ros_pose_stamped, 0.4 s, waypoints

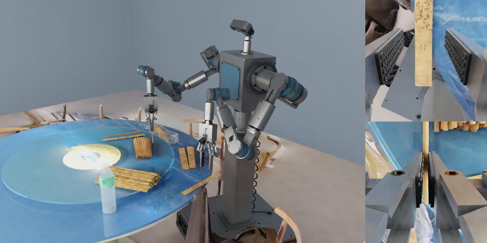R 434 -343 66, 0 0 -100, 97 -24 0, 4. L 306 204 54, 8 12 -99, 45 -89 -7, 44. Camera 944 1615 850, -32 -88 -34, -94 34 0
right_pose: {position: {x: 0.4344, y: -0.3432, z: 0.0664}, orientation: {x: -0.786, y: -0.618, z: 0.002, w: 0.001}}
right_gripper: {position: 0.0045}
left_pose: {position: {x: 0.3059, y: 0.2043, z: 0.0539}, orientation: {x: -0.971, y: -0.227, z: -0.055, w: 0.051}}
left_gripper: {position: 0.0438}

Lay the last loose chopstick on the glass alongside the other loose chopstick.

right_pose: {position: {x: 0.4649, y: -0.3771, z: 0.0674}, orientation: {x: -0.900, y: -0.436, z: 0.003, w: 0.002}}
right_gripper: {position: 0.0009}
left_pose: {position: {x: 0.3061, y: 0.2046, z: 0.0539}, orientation: {x: -0.971, y: -0.227, z: -0.055, w: 0.052}}
left_gripper: {position: 0.0462}
